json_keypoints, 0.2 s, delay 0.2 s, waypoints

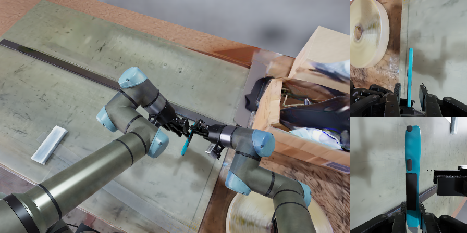R 574 66 169, 18 73 -66, 2 67 74, 20. L 523 95 202, -1 -58 -81, 0 81 -58, 32. Camera 220 -4 952, 42 19 -89, 40 -92 0
{"right": {"points": [552.0, -21.6, 248.6, 573.3, 52.2, 154.3, 574.2, 79.0, 184.0]}, "left": {"points": [524.0, 164.4, 299.9, 523.3, 115.8, 187.2, 523.5, 73.6, 217.3]}}

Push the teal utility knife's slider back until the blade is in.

{"right": {"points": [552.4, -21.0, 248.2, 574.0, 59.1, 161.0, 574.4, 72.7, 175.9]}, "left": {"points": [522.5, 140.4, 270.0, 521.5, 92.2, 157.1, 521.7, 49.4, 187.5]}}
